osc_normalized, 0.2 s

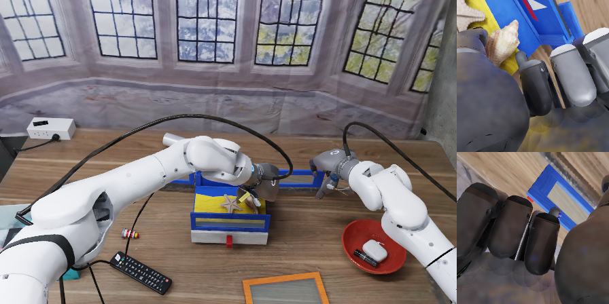R 644 -235 151, 17 -9 -98, -98 2 -17, 55, tips -55 -128 238, -51 -196 238, -17 -140 136, 2 -141 135, 18 -144 125. L 641 -52 107, 57 34 -75, 36 -92 -14, 39, tips -62 140 229, -61 189 228, -28 144 137, -6 148 132, 11 152 128. Camera -40 31 918, 72 -2 -69, 0 -100 3

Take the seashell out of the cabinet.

[0.000, 0.000, 0.000, 0.000, 0.000, 0.000, -0.21, 0.000, 0.000, 0.000, 0.000, 0.000, 0.000, 0.000, 0.000, 0.000, 0.000, 0.000, 0.000, 0.000, 0.000, 0.000, 0.001, 0.000, -0.033, 0.000, 0.000, 0.000, 0.13, 0.000, 0.000, 0.000, 0.000, 0.000, 0.000, 0.000, 0.000, 0.000, 0.000, 0.000, 0.000, 0.000, 0.000, 0.000]
